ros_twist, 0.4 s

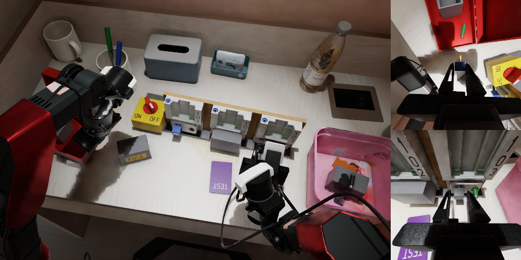R 390 -112 47, 93 -3 -36, -4 -100 -1, 33. L 325 289 88, 12 32 -94, 93 -37 0, 21. Camera 46 -7 692, 49 10 -86, 21 -98 0

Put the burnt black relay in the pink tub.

right_twist: {linear: {x: -0.001, y: 0.000, z: 0.001}, angular: {x: 0.02, y: -0.02, z: 0.00}}
right_gripper: {position: 0.000}
left_twist: {linear: {x: -0.005, y: -0.266, z: -0.008}, angular: {x: 0.00, y: -0.01, z: -1.17}}
left_gripper: {position: 0.000}
